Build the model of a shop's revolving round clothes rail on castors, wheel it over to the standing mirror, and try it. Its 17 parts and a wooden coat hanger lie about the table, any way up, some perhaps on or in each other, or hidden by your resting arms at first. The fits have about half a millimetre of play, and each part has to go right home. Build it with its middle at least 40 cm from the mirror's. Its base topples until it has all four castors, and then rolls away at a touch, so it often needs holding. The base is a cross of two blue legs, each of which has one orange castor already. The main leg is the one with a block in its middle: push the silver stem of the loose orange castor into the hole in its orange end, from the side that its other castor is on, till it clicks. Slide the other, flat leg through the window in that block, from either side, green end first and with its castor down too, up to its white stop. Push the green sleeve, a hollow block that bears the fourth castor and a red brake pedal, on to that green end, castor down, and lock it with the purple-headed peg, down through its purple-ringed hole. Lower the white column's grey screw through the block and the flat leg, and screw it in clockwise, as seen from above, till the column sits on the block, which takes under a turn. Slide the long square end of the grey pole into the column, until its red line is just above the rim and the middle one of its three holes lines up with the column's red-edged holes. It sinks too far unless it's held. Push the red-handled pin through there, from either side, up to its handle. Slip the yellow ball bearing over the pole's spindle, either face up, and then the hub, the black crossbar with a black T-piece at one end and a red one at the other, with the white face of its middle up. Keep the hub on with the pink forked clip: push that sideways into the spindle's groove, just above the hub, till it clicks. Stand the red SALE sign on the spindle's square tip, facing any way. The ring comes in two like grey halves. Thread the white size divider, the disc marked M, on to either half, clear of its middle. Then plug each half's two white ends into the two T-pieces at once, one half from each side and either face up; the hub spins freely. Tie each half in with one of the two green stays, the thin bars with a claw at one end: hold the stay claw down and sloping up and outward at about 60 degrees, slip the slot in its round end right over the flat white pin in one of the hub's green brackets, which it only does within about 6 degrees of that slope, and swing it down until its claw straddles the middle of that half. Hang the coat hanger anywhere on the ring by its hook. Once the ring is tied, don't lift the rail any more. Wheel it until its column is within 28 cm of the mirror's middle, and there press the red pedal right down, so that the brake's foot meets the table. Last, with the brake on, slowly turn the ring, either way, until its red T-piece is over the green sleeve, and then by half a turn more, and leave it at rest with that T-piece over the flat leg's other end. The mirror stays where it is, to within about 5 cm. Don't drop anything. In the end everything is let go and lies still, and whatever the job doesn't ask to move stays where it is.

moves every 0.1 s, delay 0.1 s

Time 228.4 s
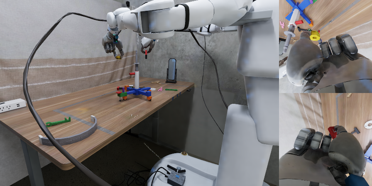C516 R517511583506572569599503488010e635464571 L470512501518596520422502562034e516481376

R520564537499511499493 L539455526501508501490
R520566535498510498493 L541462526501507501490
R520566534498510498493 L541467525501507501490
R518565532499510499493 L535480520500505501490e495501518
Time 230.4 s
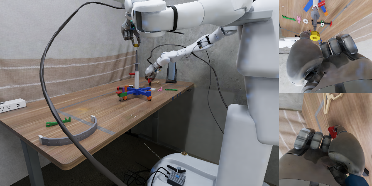C516 R530572611525573563592503461010e634488567 L496495516519597517432500573034e512479387

hold
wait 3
R500501500 L500503501
R500503500500501501493 L500506501
R500503499 L501505501
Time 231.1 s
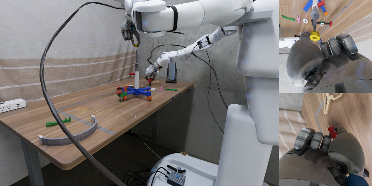C516 R530572612525573563592503460010e634488567 L496496517519597518432500573034e512480387

R500504498 L501505501
R500503498 L501506501
R500503499 L501505500
R500503499 L501506500
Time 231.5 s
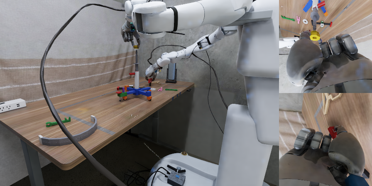C516 R530574611525573563591504460010e634489566 L496498517519597518432500573034e512481387

R499503499 L500506500
R499503499 L501507500
R500502499 L501506500
R500502499 L501507500
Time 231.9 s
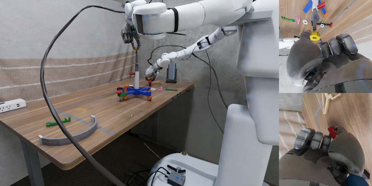C516 R530574612525573563591504460010e633489566 L496500517519597518432500573034e513482387

R501502499 L501507500
R501502498 L501507500
R501502498 L501507500
R501502498 L501507500
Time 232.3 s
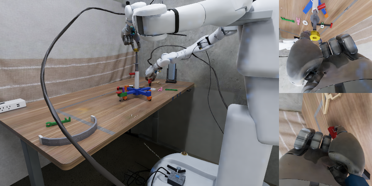C516 R530574612525573563591504460010e633489566 L496503517519597518432500573034e513483386

R501502498500499500507 L501507500
R501502498 L501507500
R501502499 L501506500
R502502500500500500514 L501507500
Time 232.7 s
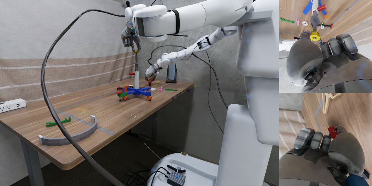C516 R529574611524573564592504461010e634489566 L496506517519597518432500573034e513484386

R502502500 L501507500
R502502500500500499495 L501507500
R500499500500500500494 L500507500
R500499501 L500507500
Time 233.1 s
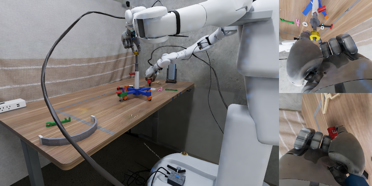C516 R530575611524573564592504461013e634490566 L496508517519597518432500573034e514485385

L500507500
R500498501500501500505 L500507500
R500499501500501500505 L500508500
L500507499
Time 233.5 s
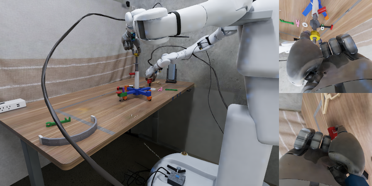C516 R530575611525573564592504460014e634490566 L496511517519597518432500573034e514486385

R499498500500500500507 L500507499
R499498500500500500506 L500507500
L500507500
R499499500500500500506 L500507500
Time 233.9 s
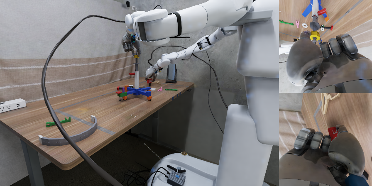C516 R530575611525573564592504460020e634490566 L496513517519597518432500573034e515487385

R499499500500500500506 L500507500
L500507500
L500507500
L500508500
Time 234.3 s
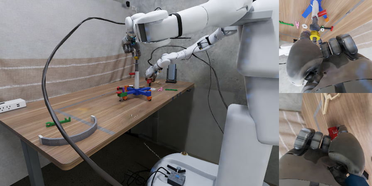C516 R530575611525573564592504460025e634490566 L496516517519597518432500573034e515488384

L500507499
L500507499
L499507500
L500507500
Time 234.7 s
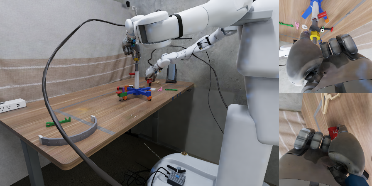C516 R530575611525573564592504460025e633490566 L496519517519597518432500573034e515489384

L500507500
L500508500
L500507500
L500504500
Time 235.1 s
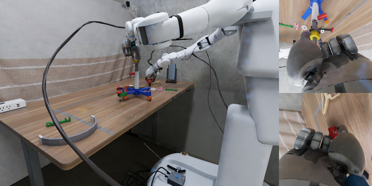C516 R530575611525573564592504460025e633490566 L496521517519597518432500573034e516489384

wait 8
L500500500
L500500500499501500522
L500500500499501500522
L499500500500500500517
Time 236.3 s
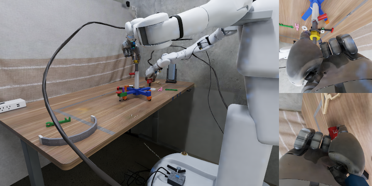C516 R530575611525573564592504460025e633490566 L496522517520597516432501574048e516490384

L500497501
L500497501
L500497501
L500497501
L500497501
L500497501
L500497501
L500498501
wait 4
R499488500500500500507 L499487498
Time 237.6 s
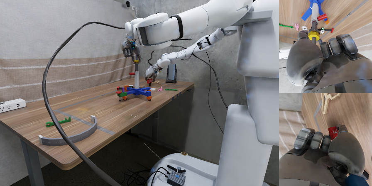C516 R530575611525573564592504460025e634489566 L496522517520597517432501574050e515489384

R499477499500500500507 L498475496
R493467497500499501509 L494466495
R490465493499498501507 L493466493
R481463484498495501507 L491466489
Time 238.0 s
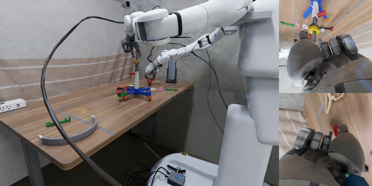C516 R529567609525574563592503461035e634486567 L496513516520596517433501574050e515486384

R475462478497493501505 L489466486
R466465470496492502506 L484470479499500502500
R459468464496490502505 L480474472497499504500
R455479459495489501506 L473482463495499506490
